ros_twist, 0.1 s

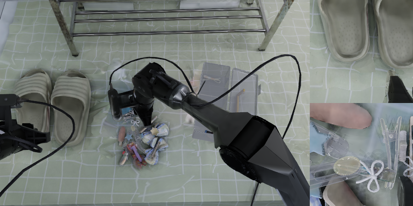R 363 91 14, 13 14 -98, 96 21 16, 7. L 237 336 168, 51 0 -86, 2 -100 1, 20. Camera 9 49 761, 45 0 -89, -1 -100 0

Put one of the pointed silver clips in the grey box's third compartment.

right_twist: {linear: {x: -0.003, y: -0.007, z: 0.109}, angular: {x: 0.12, y: -0.07, z: 0.00}}
right_gripper: {position: 0.002}
left_twist: {linear: {x: 0.000, y: 0.000, z: 0.000}, angular: {x: 0.00, y: 0.00, z: 0.00}}
left_gripper: {position: 0.019}
